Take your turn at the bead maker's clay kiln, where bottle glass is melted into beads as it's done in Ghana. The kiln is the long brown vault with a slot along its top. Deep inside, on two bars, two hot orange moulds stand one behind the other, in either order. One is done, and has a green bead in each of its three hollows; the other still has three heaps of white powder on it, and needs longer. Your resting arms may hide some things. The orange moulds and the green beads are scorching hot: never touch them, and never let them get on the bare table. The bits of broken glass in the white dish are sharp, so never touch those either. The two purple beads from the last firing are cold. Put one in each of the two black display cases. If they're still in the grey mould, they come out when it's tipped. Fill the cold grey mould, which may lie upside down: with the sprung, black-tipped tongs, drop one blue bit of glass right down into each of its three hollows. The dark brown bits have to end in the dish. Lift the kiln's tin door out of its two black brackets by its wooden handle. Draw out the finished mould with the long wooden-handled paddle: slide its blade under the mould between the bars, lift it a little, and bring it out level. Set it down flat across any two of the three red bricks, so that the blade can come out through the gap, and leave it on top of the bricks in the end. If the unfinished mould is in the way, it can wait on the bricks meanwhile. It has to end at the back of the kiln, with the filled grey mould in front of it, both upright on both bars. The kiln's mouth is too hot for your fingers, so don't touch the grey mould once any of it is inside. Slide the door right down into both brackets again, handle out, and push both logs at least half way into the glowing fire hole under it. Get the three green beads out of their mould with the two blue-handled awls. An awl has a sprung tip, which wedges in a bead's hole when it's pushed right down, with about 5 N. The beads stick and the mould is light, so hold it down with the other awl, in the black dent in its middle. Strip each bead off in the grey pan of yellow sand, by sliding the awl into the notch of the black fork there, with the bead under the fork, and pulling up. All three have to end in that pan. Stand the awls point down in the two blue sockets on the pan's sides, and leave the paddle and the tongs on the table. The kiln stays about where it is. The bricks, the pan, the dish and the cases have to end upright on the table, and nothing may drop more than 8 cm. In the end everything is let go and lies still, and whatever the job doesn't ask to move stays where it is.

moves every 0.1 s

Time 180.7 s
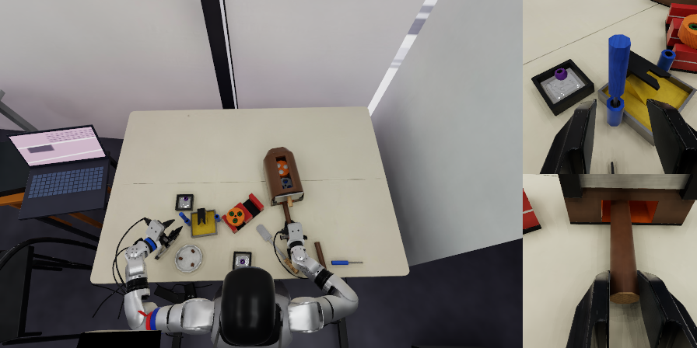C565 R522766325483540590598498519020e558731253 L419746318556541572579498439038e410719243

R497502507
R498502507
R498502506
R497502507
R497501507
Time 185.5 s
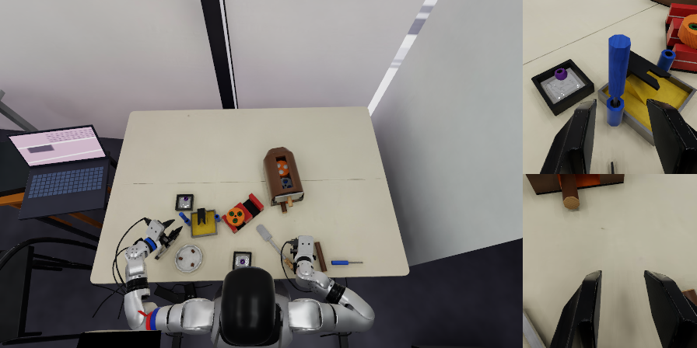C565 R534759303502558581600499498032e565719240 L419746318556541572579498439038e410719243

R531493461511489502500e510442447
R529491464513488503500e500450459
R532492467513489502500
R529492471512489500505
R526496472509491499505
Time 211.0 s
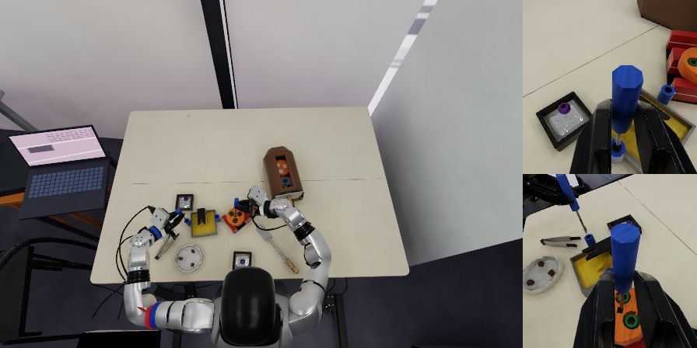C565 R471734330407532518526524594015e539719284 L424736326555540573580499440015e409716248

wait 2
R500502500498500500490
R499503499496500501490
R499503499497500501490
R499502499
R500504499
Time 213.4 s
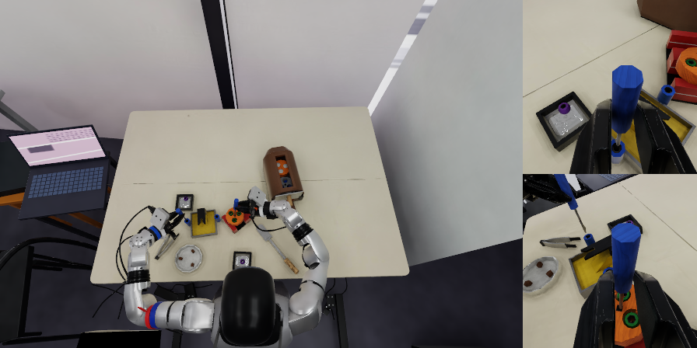C565 R471737330406529517525525594015e538721284 L424736326555541573581499441015e409716248

R500505500497501498490 L512495500498490500490
R500505500498501498490 L520491499499490499490
R500505499 L523488498500491500490
R500505499 L528490498501493500490
R500505499 L532492498500495500490
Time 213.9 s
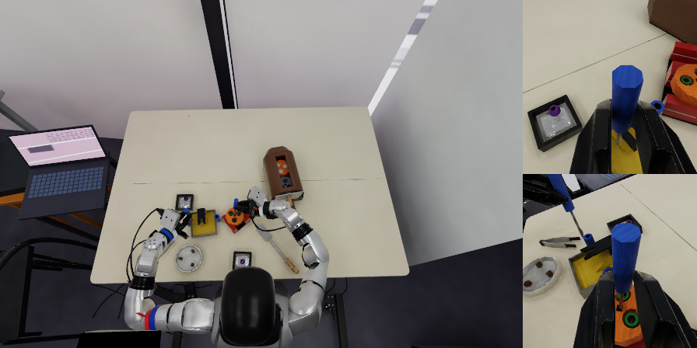C565 R470737330406529517525525594015e538721284 L433733325544542580588499452015e409716245

R500505499 L535494499500497499490
R500505499 L537496499
R500505499 L539500498
R500504499 L539502498
R500504499 L540504498
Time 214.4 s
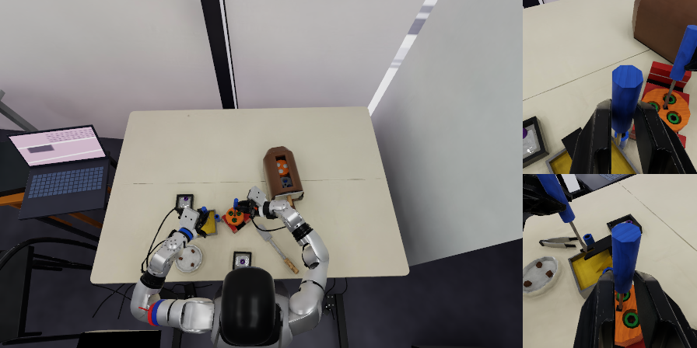C565 R470737330406529518525525593015e538721284 L449729326542540581589500454015e411719251

R500504499 L540505498
R501504499 L541506497498502500490
R500504499 L541506497498503501490
R500504499 L536508498498503501490
R501504499 L533509498497503500490
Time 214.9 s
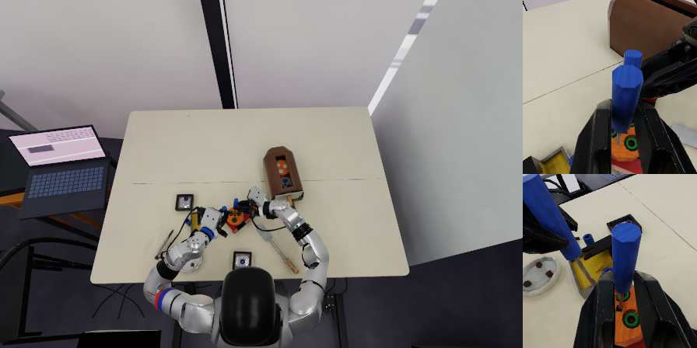C565 R470737330406529518525525593015e538721284 L466729325545539580588500452015e416723262

R501504499 L524511497498502500490
R500504499 L519511497498503500490
R501504499 L510508498
R501504499 L505503501
R500504499 L502501502
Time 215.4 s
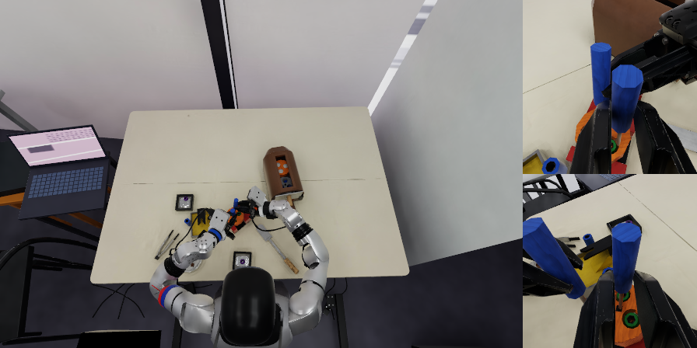C565 R470737330406529518525525593015e538721284 L472732324547542578586498449015e419726264

R500504499 L502501502
R501504499 L501501501
R501504499 L502500501
R500504499
R501504499
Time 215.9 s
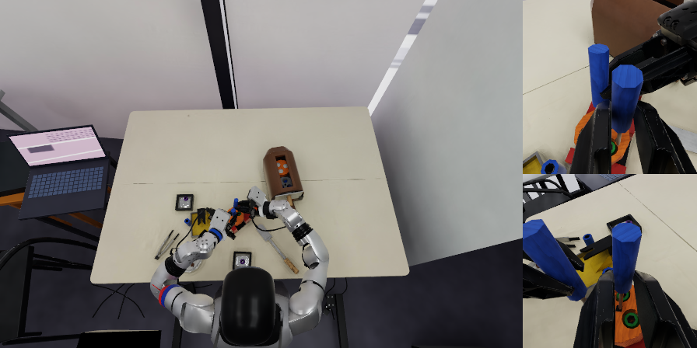C565 R470737330406529518525525593015e538721284 L472732324547541578586499449015e419726265

R501504499
R500504498
R500504499
R500504499 L498501502
R500503499 L496503504
R500503499 L494504504500500501490
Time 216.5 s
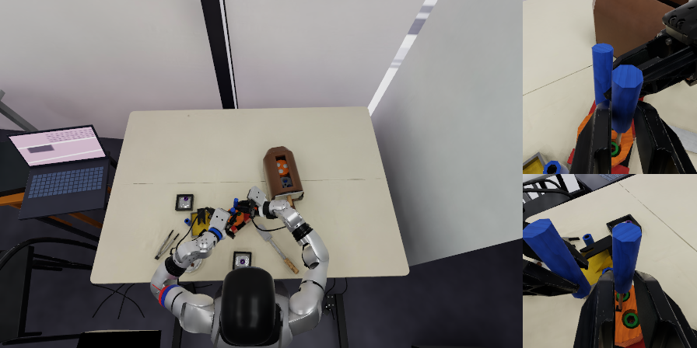C565 R470737330406529518525525593015e538721284 L471732325547541578586499449015e419726265

R500503499 L495504503
R500503499 L497502502
R501503499
R500503499
R500503499
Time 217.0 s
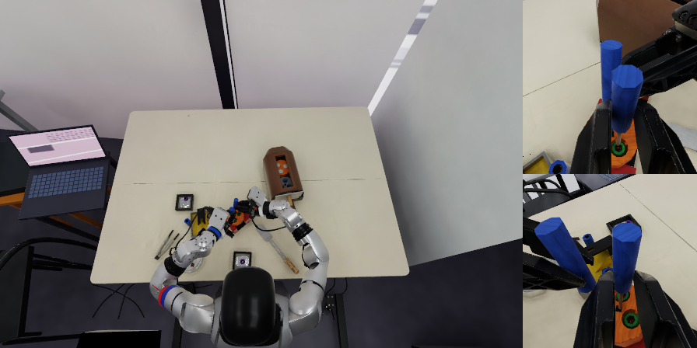C565 R470737330406529518526525593015e538721284 L470733326546542578586500449015e418726264

R501503499
R500503499
R500503499
R501503499
R501503499 L499499499
R500503498 L499498498
R500503499 L500498498
R501503499 L501498498
R501503498 L501502499
R500503498 L501505499
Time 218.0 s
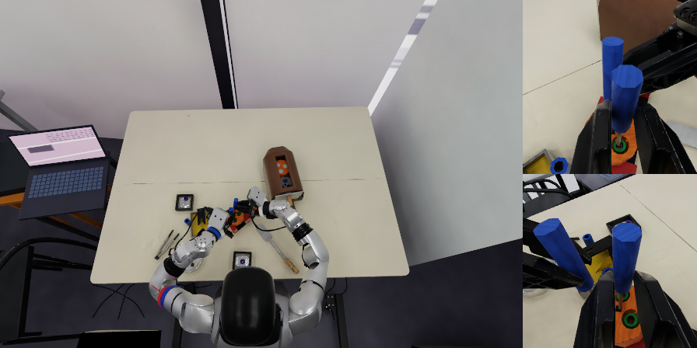C565 R470737330406529518526525593015e538721284 L470734326546542578586500450015e418726264

R500503499 L501504500
R501503499 L501505500
R501503499 L502506500
R501503499 L501506500
R501503499 L501506500
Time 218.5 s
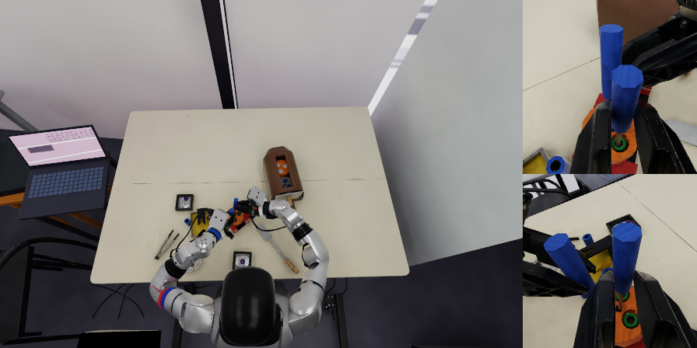C565 R470737330406529518526525593015e538721284 L470736326546542578586500449015e418727262

R501503499 L501507500
R501503499 L500506500
R500503499 L500506499
R501503499 L499508498
R501503499 L499508498
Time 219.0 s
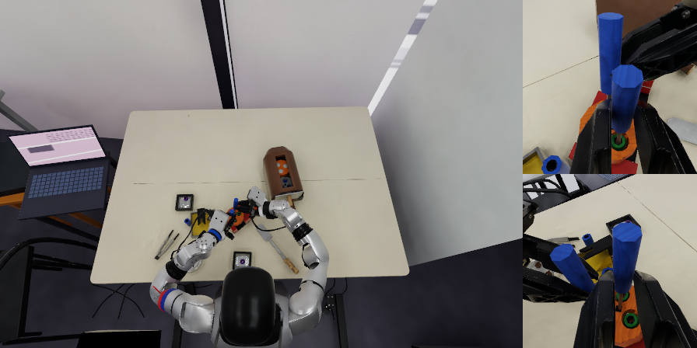C565 R470737330406529518526525593015e538721284 L470738325547541578586499449015e418728261

R500503499 L499508497
R501503499 L499509497
R501503499 L498510496
R501503499 L498511496
R501503499 L500500500500500500490
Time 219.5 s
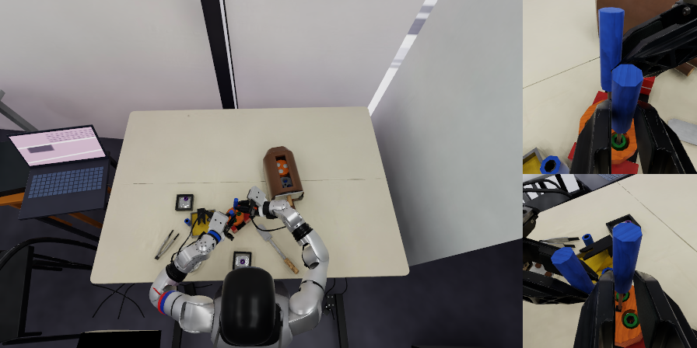C565 R470737330406529518526525593015e538721284 L470739325547538579586499449015e418729259

R501503499
R501503499
R501503499
R501503499
R501503499 L499496499
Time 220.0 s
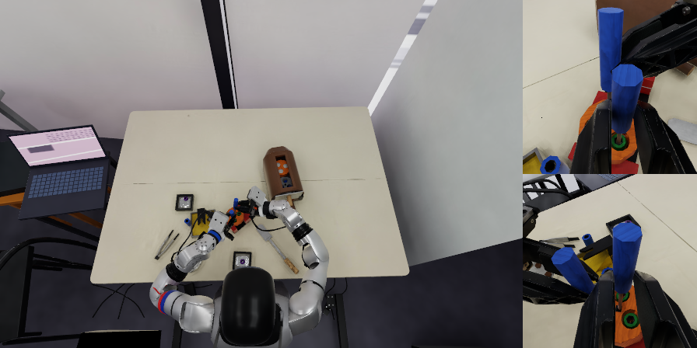C565 R470737330406529518526525593014e538721284 L470739325547539579586499449015e418729259

R501503499 L500490498
R501503499 L500484496
R501503499 L500479495501501499490
R501503500 L493483489
R501503500 L488489483
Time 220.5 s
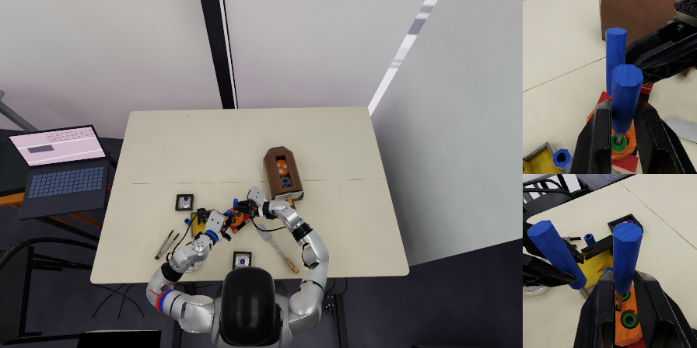C565 R470737330406529517525525593014e538721284 L467734323545541579587500450015e416726259

R501503500 L484495483
R501502500 L483496486502502498490
R501502500 L482499494503502499490
R501503500 L480500500504502500490
R501503500 L478503504504502500490
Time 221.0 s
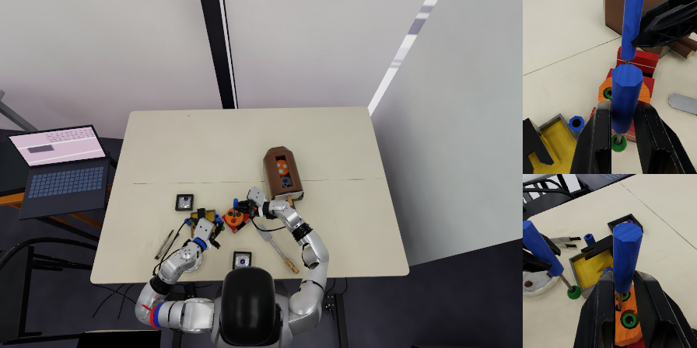C565 R470737330406529517525525593014e538721284 L458737318548542577586497448015e412723247

R501502500 L474506504503502500490
R501502500 L470506504503501500490
R501503500 L470504504
R501503500 L477501504503501501490
R501502500 L481500503502500501490
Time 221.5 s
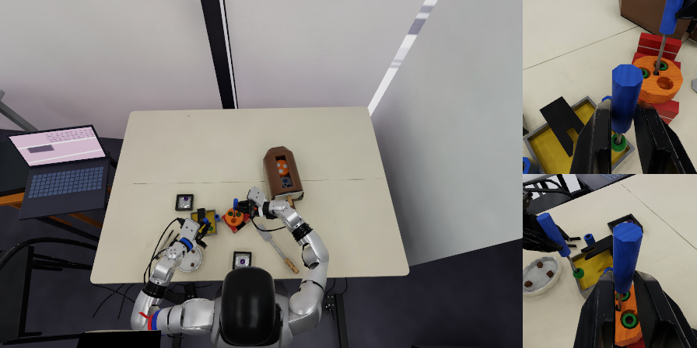C565 R470737330406529517525525593014e538721284 L447741319548541577585497448015e411722241

R501502500 L483500502
R501502500 L484501501501499501490
R501503500 L487500501
R501502500 L489499501501499501490
R501502500 L491499501
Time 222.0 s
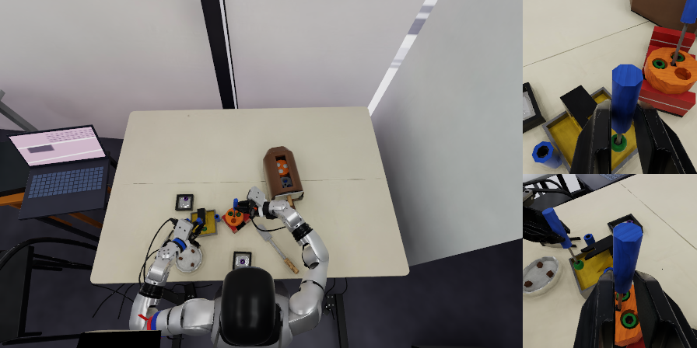C565 R470737330406529517525525593014e538721284 L441742319547542578586497450015e411721239

R501502500 L491499500
R501503500 L491500500
R501502500 L491500501501499501490
R501502500 L495498501
R501502500 L498498500
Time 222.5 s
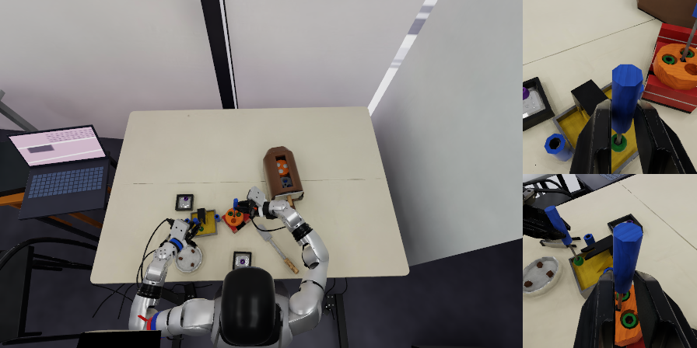C565 R470737330406529517525525593014e538721284 L438743319546542578587497451015e411721239

R501502500 L499498500
R501503500 L500498500
R501502500 L500498500
R501502500 L500498500
R501502500 L500498500
R501502500 L500498500
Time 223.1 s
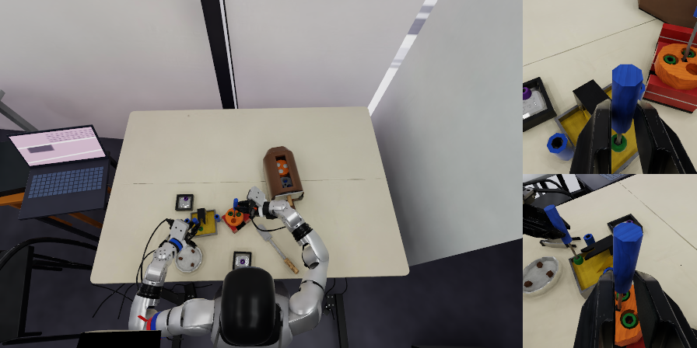C565 R470737330406529517525525593014e538721284 L437743319545542579587498451015e411720239

R501502500
R501502500
R501502500
R501503500
R501502500
R501502498501500500490 L503500505501501500490
R502502497504501500490 L505500509503501499490
R502501495506501501490 L504502513
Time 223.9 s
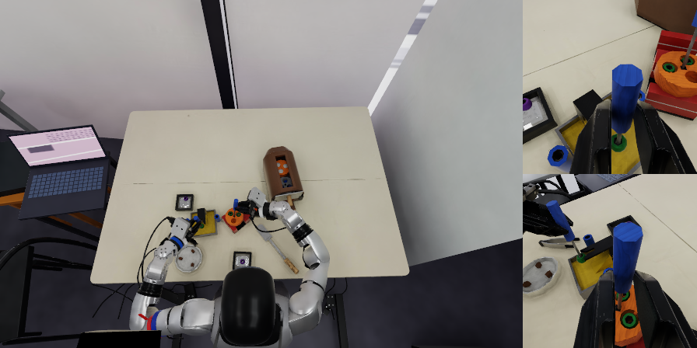C565 R470737329406528519526523594014e539722283 L439741321546539579586499450015e411721240

R502501495507501501490 L500504513
R501501495508501500490 L498504514
R501501495508501500490 L498504514
R501501495508500500490 L498504509
R501502495507500501490 L499505505
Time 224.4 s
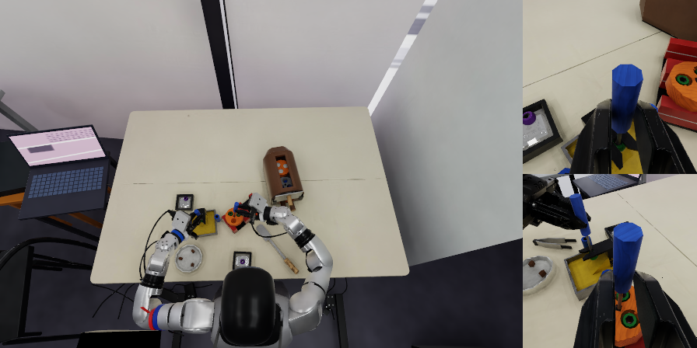C565 R471737327406524523527513596014e541725280 L438742327547539580586499450015e411722246

R501502495507500501490 L500500501
R501502495508501501490 L500494501498500499490
R502502495508501500490 L501489499
R502502495508501500490 L502483500
R502502495508500500490 L504480501
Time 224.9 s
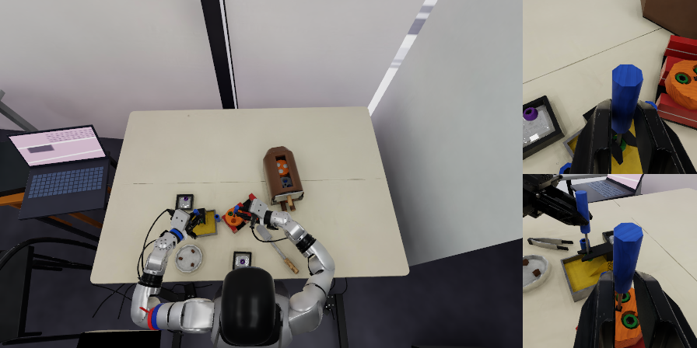C565 R471737326406520526528504596014e543727277 L438740327546542578587498450015e411720246

R502502495508500500490 L505477502
R501502496506500500490 L514483502500503499490
R501502497505501499490 L522487503499506499490
R501503498 L535491505499509500490
R502503498 L542497505497510500490
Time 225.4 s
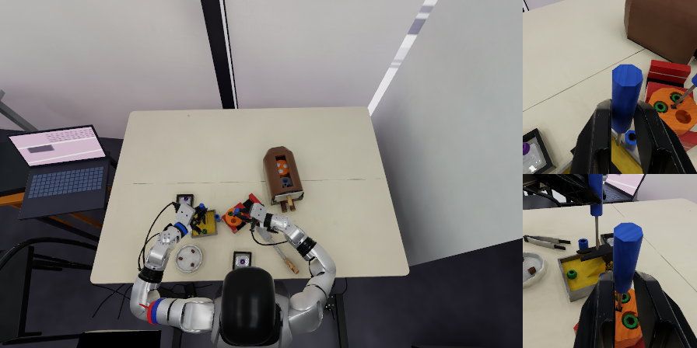C565 R471737324406517528528496596014e544729275 L445731329551539577583500444015e410718251

R502503499 L546500504497511500490
R502502500 L546504503496512500490
R502503500 L540506502496510500490
R502503500 L534506502497509500490
R502502500 L523509502497506500490
